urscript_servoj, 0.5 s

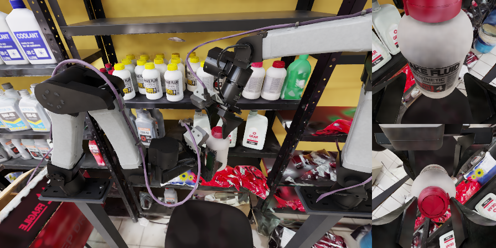R joints 61 101 90 -65 -31 -66, 125 -54 39, -36 42 -84, 77 64 -1, 47. L joints -90 117 35 74 -40 -4, 109 -32 -56, 64 -76 -10, -77 -64 -2, 85. Camera -293 4 375, 80 8 -59, 7 -100 -4
servoj([1.0579, 1.7696, 1.5666, -1.1429, -0.5426, -1.1434]) # right
rq_move(116) # right
servoj([-1.5649, 2.0343, 0.6058, 1.2970, -0.6928, -0.0680]) # left
rq_move(6) # left

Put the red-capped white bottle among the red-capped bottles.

servoj([1.0567, 1.7696, 1.5590, -1.1338, -0.5403, -1.1432]) # right
rq_move(245) # right
servoj([-1.5212, 2.0498, 0.6750, 1.2416, -0.6392, -0.0671]) # left
rq_move(7) # left
